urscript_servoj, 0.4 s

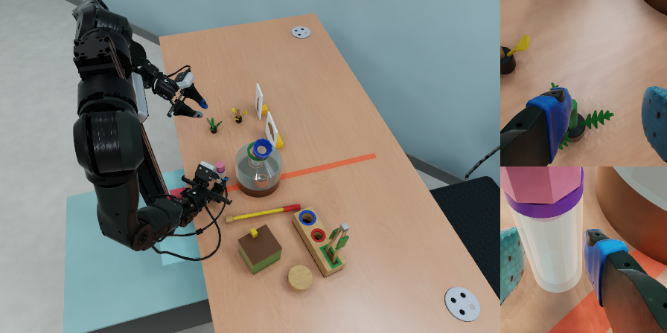R joints -7 13 -47 58 4 -2 27, 192 21 30, 67 64 -37, 69 -72 2, 26. L joints 33 -68 33 88 -43 -5 -35, 185 226 114, 73 -48 -49, -54 -84 2, 33. Camera 122 -561 922, 15 55 -82, 96 -27 0
servoj([-0.1225, 0.2303, -0.8289, 1.0167, 0.0778, -0.0436, 0.4658]) # right
rq_move(184) # right
servoj([0.5736, -1.1938, 0.5693, 1.5408, -0.7490, -0.0847, -0.6054]) # left
rq_move(164) # left

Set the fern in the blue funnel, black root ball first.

servoj([-0.1093, 0.2170, -0.8358, 0.9768, 0.0729, -0.0360, 0.4903]) # right
rq_move(255) # right
servoj([0.5781, -1.1824, 0.5661, 1.4804, -0.7526, -0.0951, -0.6375]) # left
rq_move(167) # left
